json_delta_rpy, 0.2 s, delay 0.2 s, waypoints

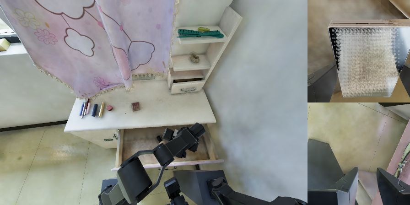R -4 -40 -53, 37 13 -92, 86 32 40, 21. L 243 -109 -36, 26 -6 -96, 45 89 6, 61. Camera 95 50 640, 53 -3 -85, -7 -100 0

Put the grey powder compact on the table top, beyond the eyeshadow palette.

{"right": {"position": {"x": 0.0, "y": -0.1, "z": -0.1}, "rotation": {"roll": -0.1, "pitch": -0.1, "yaw": 0.4}, "grip": 0.26}, "left": {"position": {"x": 41.9, "y": 27.3, "z": 90.0}, "rotation": {"roll": 5.4, "pitch": 3.1, "yaw": 7.8}, "grip": 0.24}}
